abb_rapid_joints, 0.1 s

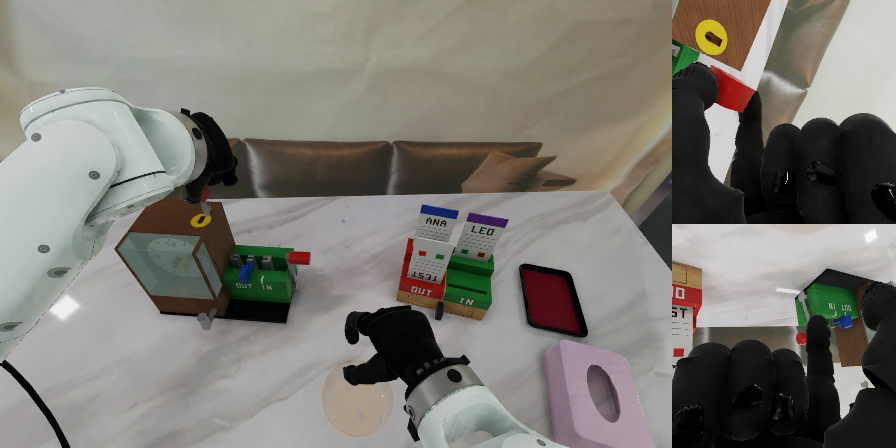R joints -76 -42 27 -122 -41 45 -4, 369 -36 160, 7 70 -71, -100 10 0, 31, tips -8 -137 186, 1 -176 180, -8 -135 90, 7 -131 85, 13 -128 73. L joints 50 -60 -56 -101 87 -27 -54, 572 201 302, 8 40 -91, 99 -16 1, 24, tips -25 141 181, -21 171 172, -19 137 89, -7 134 77, 6 123 69. Camera 169 -13 617, 71 0 -70, -1 -100 -1
T_ROB_R: MoveAbsJ [-75.9,-41.8,26.6,-122.3,-41.4,44.7,-3.9], vmax, fine, tool0;
T_ROB_R: g_MoveTo 31.1;
T_ROB_R: Set_thumb [-7.6,-137.1,185.5];
T_ROB_R: Set_index [1.5,-176.1,180.3];
T_ROB_R: Set_middle [-8.1,-135.2,90.2];
T_ROB_R: Set_ring [6.6,-131.4,85.2];
T_ROB_R: Set_little [13.2,-127.8,73.2];
T_ROB_L: MoveAbsJ [49.8,-60.0,-56.0,-100.6,87.1,-27.1,-54.3], vmax, fine, tool0;
T_ROB_L: g_MoveTo 24.0;
T_ROB_L: Set_thumb [-24.6,141.4,180.8];
T_ROB_L: Set_index [-21.3,170.7,171.6];
T_ROB_L: Set_middle [-18.6,137.1,88.7];
T_ROB_L: Set_ring [-7.3,133.6,77.5];
T_ROB_L: Set_little [6.2,123.3,68.9];

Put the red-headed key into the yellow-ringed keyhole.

T_ROB_R: MoveAbsJ [-76.1,-41.8,26.5,-122.3,-41.4,44.7,-4.0], vmax, fine, tool0;
T_ROB_R: g_MoveTo 34.5;
T_ROB_R: Set_index [1.5,-175.9,180.2];
T_ROB_L: MoveAbsJ [48.2,-60.4,-58.5,-93.2,86.4,-26.8,-51.3], vmax, fine, tool0;
T_ROB_L: g_MoveTo 14.9;
T_ROB_L: Set_thumb [-25.0,141.4,180.9];
T_ROB_L: Set_index [-21.8,171.6,172.0];
